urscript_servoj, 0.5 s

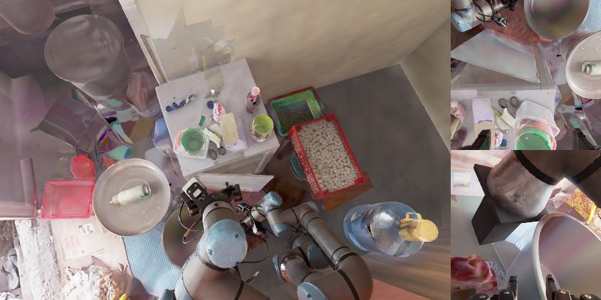R joints 92 -95 148 -117 -45 11, 200 100 254, -32 69 -65, 44 72 55, 34. L joints 42 -101 43 -51 -70 -43, 368 147 908, 47 -1 -88, 2 100 0, 88. Camera 266 142 1705, 25 -9 -96, -31 -95 0
servoj([1.5972, -1.6601, 2.5799, -2.0483, -0.7914, 0.1910]) # right
rq_move(157) # right
servoj([0.7266, -1.7675, 0.7470, -0.8910, -1.2189, -0.7565]) # left
rq_move(0) # left

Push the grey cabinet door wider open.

servoj([1.3750, -1.7188, 2.5992, -1.7828, -0.7777, -0.0937]) # right
rq_move(167) # right
